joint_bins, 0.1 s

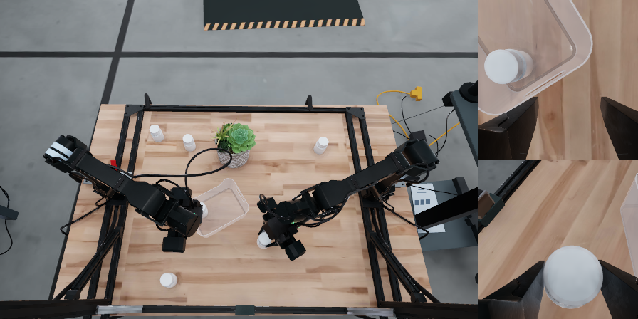R joints 22 96 66 -19 -6 -5, -183 -59 145, -34 59 -73, 87 49 0, 37. L joints -26 90 70 -60 -3 -25, -139 184 133, 0 -21 -98, -100 4 -1, 46. Camera -339 25 1046, 42 -1 -91, 1 -100 1

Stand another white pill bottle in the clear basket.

124 131 132 126 124 124 84 124 129 130 127 128 127 146
